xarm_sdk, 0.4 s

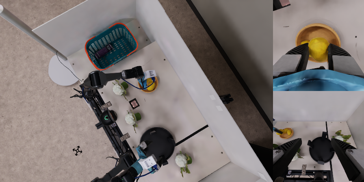R 204 -278 474, 78 3 -63, 2 -100 -2, 96. L 384 136 242, 11 -15 -98, 27 95 -12, 40. Camera 226 -17 1597, 6 9 -99, 86 -51 0
right.set_servo_cartesian([203.7, -277.7, 473.8, -178.1, -51.0, -0.2])
right.set_gripper_position(850)
left.set_servo_cartesian([383.5, 136.3, 242.4, -173.2, 8.6, 164.9])
left.set_gripper_position(357)

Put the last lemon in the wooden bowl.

right.set_servo_cartesian([203.7, -277.8, 473.9, -178.2, -51.0, -0.2])
left.set_servo_cartesian([385.9, 136.6, 237.9, -173.5, 8.6, 165.2])
left.set_gripper_position(261)
